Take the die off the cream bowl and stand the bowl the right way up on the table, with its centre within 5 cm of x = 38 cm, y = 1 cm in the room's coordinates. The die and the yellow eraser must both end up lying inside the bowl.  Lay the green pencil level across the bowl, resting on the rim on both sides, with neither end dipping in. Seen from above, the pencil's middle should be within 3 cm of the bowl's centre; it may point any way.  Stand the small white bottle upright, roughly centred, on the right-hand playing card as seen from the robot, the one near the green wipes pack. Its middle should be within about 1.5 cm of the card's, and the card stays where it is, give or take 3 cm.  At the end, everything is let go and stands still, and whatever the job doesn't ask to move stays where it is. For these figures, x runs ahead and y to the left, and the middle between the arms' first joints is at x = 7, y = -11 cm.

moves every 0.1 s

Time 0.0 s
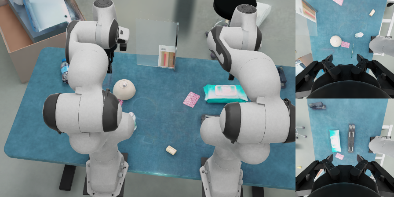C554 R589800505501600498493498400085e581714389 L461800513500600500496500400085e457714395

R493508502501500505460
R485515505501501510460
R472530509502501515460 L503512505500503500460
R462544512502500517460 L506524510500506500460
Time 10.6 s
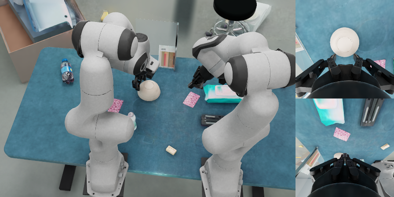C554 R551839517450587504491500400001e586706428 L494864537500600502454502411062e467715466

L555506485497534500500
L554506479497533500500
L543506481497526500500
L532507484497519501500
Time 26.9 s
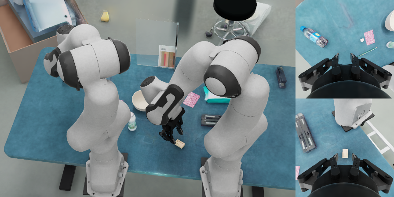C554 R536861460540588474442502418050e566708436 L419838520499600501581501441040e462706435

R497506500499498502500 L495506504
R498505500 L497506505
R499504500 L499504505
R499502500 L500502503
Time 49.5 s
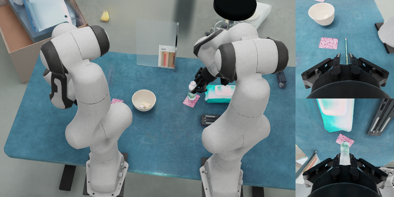C554 R555850521451587501499500400031e581708443 L442865494553584492484500401030e445710453

R499498498
R500498499
hold
hold
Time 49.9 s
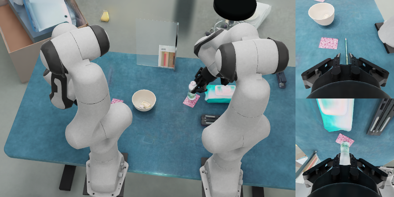C554 R555849521450587501499500400031e581708443 L442865494553584492484500401030e445710453

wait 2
R500501498
R500501498
R503505498
R506509499
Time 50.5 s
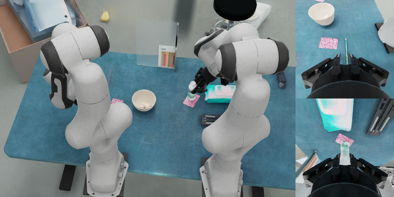C554 R555849520450587500499500400031e581708443 L442865494553584492484500401030e445710453

R508511500
R508513501
R506513502
R503512503
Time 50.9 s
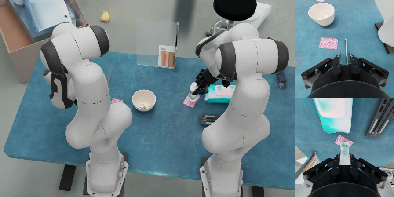C554 R557851519450586501499500400031e582708443 L442865494553584492484500401030e445710453

R502510503
R502509504
R501508505
R501507505
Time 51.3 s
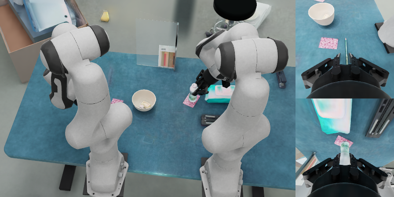C554 R557852519449586500499500400031e581708444 L442865494553584491484500401030e445710453

R502508505499500499540
R502509505499500499540
R502508505500500499540
R502506506500500499531
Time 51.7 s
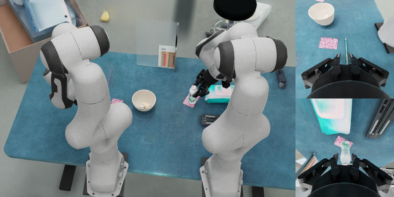C554 R557853519449586500499500400053e581709445 L442865494553584491484500401030e445710453

R507495505500500499521
R513484504500500499512
R520465503
R524447502
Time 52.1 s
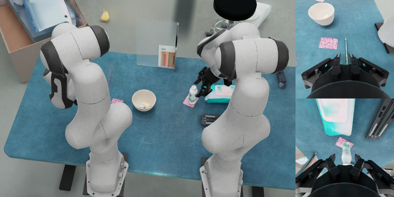C554 R560850520451587499501500400070e582708442 L442865494553584491484500401030e445710453

R510433501
R495426499
R485434497499502501515
R482445495499502500515
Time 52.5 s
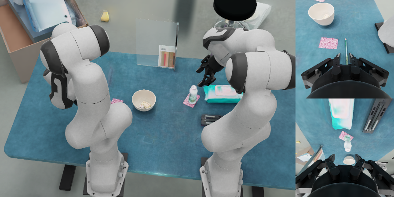C554 R559830522448586500501501400078e588706427 L442865494553584491484500401030e445710453

R489466494498502498512
R496483494498502497500
R502495495497502497500
R504500495497502497500
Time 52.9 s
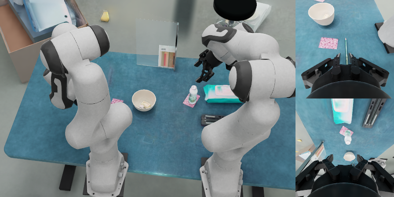C554 R556824522448585501501502400085e589706421 L442865494553584491484500401030e445710453

R505501494497501497500
R505501495497501497500
R504501496498501498500
R502500497
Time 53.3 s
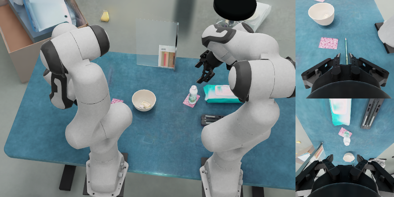C554 R557824521450586500500500400085e589706421 L442865494553584491484500401030e445710453

R500499498
hold
hold
hold
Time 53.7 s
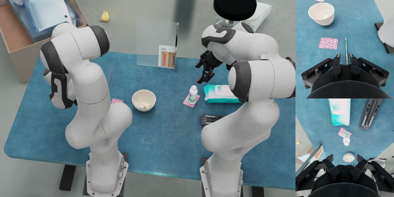C554 R557824521450587500500499400085e589706420 L442865494553584491484500401030e445710453

hold
hold
hold
hold
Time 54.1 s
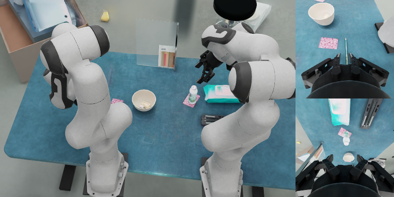C554 R557824520450587500500500400085e589706420 L442865494553585492484500401030e445710453

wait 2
L501501498500499501500
L502501495499498501500
L503501492499497501500
L505500490500496500500
L504502492500497500500
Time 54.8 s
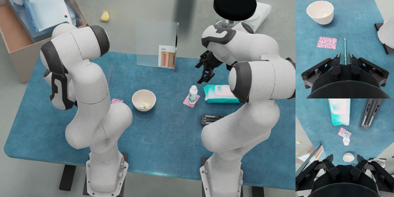C554 R557824520450587500500500400085e589706420 L442866492552585491485499401030e445710453

L504503495
L503504499
L502505501
L503506501
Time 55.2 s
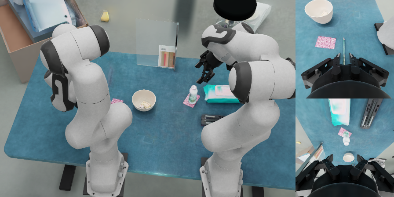C554 R557824520450587500500500400085e589706420 L442867491552585491486498401030e445710453

L503506501
L503507500
L504507501
L504507501
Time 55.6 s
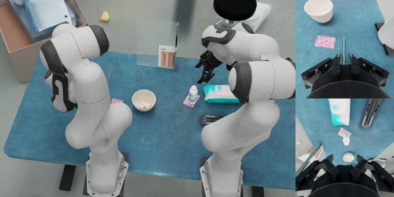C554 R557824520450587500500500400085e589706420 L442868491552585491487498401030e445710454

L504507502
L503507502
L503507502
L503507502
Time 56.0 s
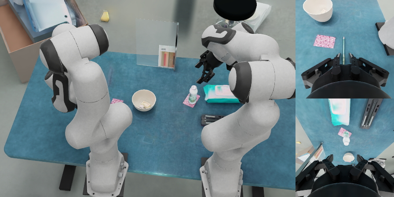C554 R557824520450587500500500400085e589706420 L442869491552585491488497401030e444711455

L503508503
L503508503
L503508503
L502508503
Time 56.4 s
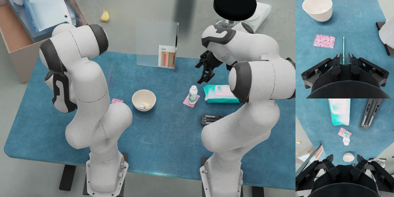C554 R557824520450587500500500400085e589706420 L442869491552585492488498401030e444711455

L502509503
L502510503
L502511503
L502512503
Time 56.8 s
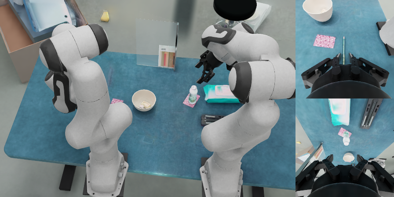C554 R557824520450587500500500400085e589706420 L443869491552585492488498401030e444711455

L502513503
L500500500500500500500
hold
L500499500
hold
L500498500
L500496500
L501496500500500500470
L501496500500500500470
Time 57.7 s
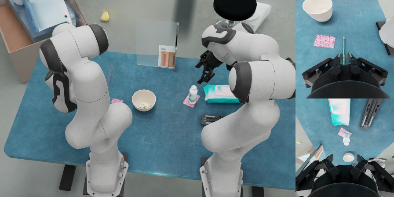C554 R557824520450587500500500400085e589706420 L442869491551585492487498401022e444711455

L502496499500500500474
L502497499500500499483
L506482502500500499492
L509467505500501499493
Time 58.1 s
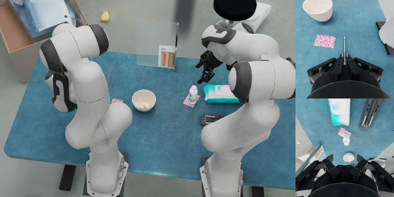C554 R557824520450587500500500400085e589706420 L442868491551586491487497401007e445710453

L522453515500504499493
L534444524501507499493
L545443530501509499493
L552445532501510499493
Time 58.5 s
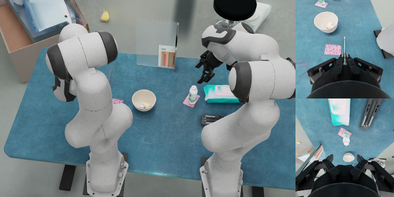C554 R557824520450587500500500400085e589706420 L451855499550586488481498402007e453707443

L552457527501510499493
L549469521500509498493
L544478516499507498493
L532486510499505497493
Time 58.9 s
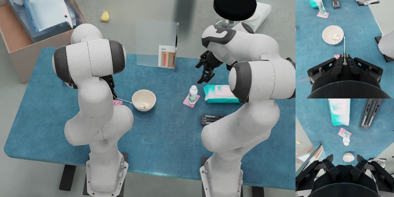C554 R557824520450587500500500400085e589706420 L464847506547587484471498404007e459706437

L529490509499503496493
L528493507499502496493
L528494507499502495493
L527496507499502495493
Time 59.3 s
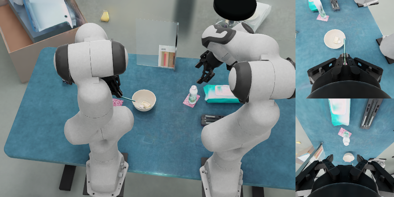C554 R557824520450587500500500400085e589706420 L470846508546587482467498406007e460706437

L524496507499501495493
L521497506499501496493
L519498506499501496493
L518498506499500496493
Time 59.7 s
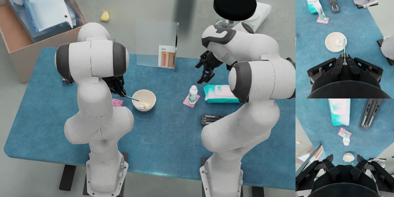C554 R557824520450587500500500400085e589706420 L474845508545587481465498406007e460706438

L518499507499500496493
L517499507499500496493
L514499506499500496493
L512499505499499496493
